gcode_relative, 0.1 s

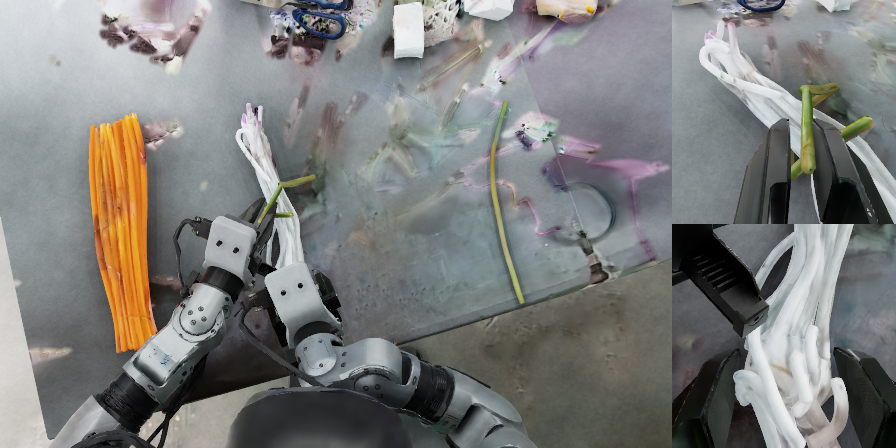R 206 59 14, 62 28 -74, 42 -91 0, 51. L 300 99 41, 87 -37 -33, -38 -92 2, 11. Camera 148 3 853, 16 1 -99, 4 -100 0

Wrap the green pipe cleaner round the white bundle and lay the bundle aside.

T1 G91 G1 X-0.6 Y0.0 Z-0.8 A0.0 B0.0 C0.0 S10.9
T2 G91 G1 X-3.9 Y2.0 Z5.7 A0.0 B0.0 C0.0 S10.3
